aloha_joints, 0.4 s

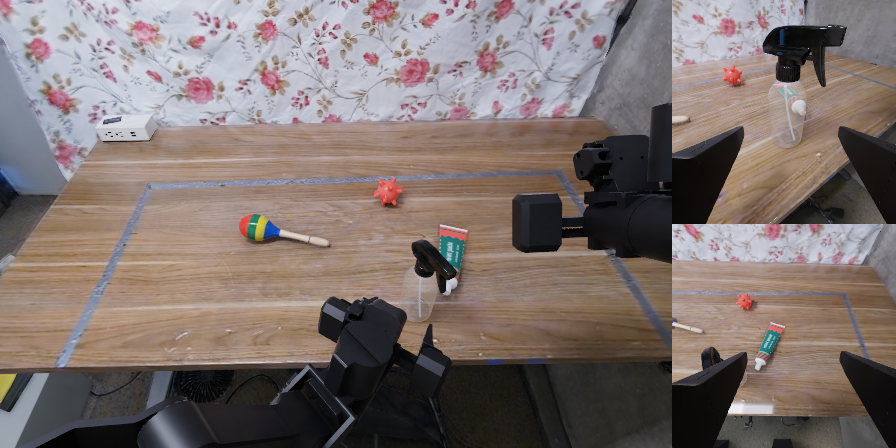R joints 1 70 73 -44 1 -1, 351 -249 286, 77 -1 -64, 0 -100 2, 85. L joints -50 98 33 45 -15 -5, 316 -55 108, 79 -53 -32, -56 -83 0, 86. Camera 15 40 637, 69 0 -73, -2 -100 -2
[-0.870, 1.703, 0.584, 0.784, -0.268, -0.092, 1.00, 0.011, 1.215, 1.280, -0.766, 0.020, -0.014, 0.99]

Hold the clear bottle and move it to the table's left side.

[-0.831, 2.092, 0.757, 1.134, -0.240, -0.048, 1.00, 0.011, 1.215, 1.280, -0.767, 0.020, -0.014, 0.99]
